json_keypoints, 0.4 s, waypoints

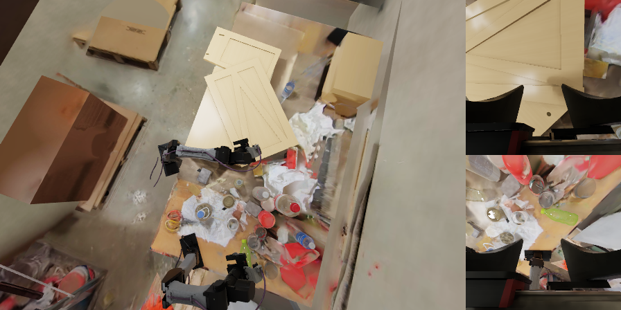R 277 -353 298, 47 2 -88, 1 -100 -2, 87. L 497 187 194, 70 27 -66, 7 -94 -32, 87. Camera 362 9 1239, 5 16 -99, 95 -31 0
{"right": {"points": [221.0, -355.3, 404.5, 276.6, -299.7, 299.2, 277.4, -406.6, 297.5]}, "left": {"points": [412.3, 154.8, 273.1, 500.3, 136.9, 177.1, 493.2, 238.0, 211.4]}}

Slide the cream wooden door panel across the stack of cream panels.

{"right": {"points": [221.1, -355.3, 404.6, 276.8, -299.7, 299.4, 277.5, -406.6, 297.6]}, "left": {"points": [423.2, 102.7, 268.9, 516.0, 86.0, 177.3, 504.6, 187.3, 209.9]}}
